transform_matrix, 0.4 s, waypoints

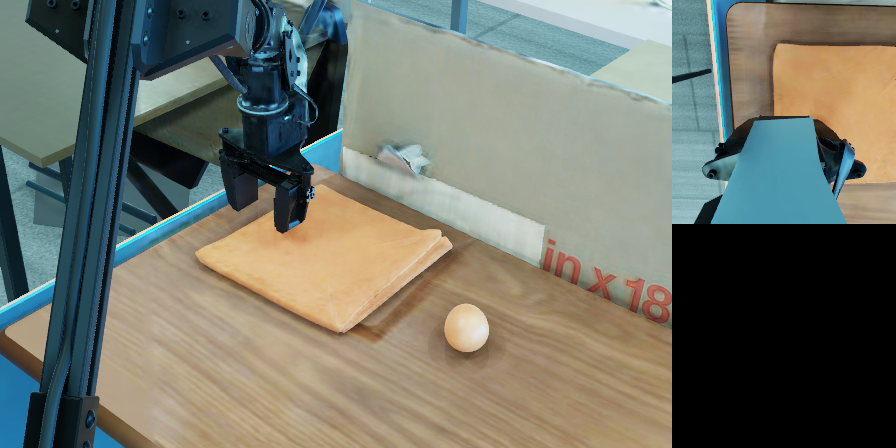R 362 235 24, 1 1 -100, 4 -100 -1, 41. Camera -161 -325 519, 61 56 -56, 68 -74 0
matrix: 0.999 0.038 0.011 0.362 0.038 -0.999 0.013 0.235 0.012 -0.012 -1.000 0.024; gripper: 0.041

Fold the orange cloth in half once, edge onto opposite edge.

matrix: 0.998 0.057 -0.001 0.360 0.057 -0.998 0.001 0.233 -0.001 -0.001 -1.000 0.018; gripper: 0.000
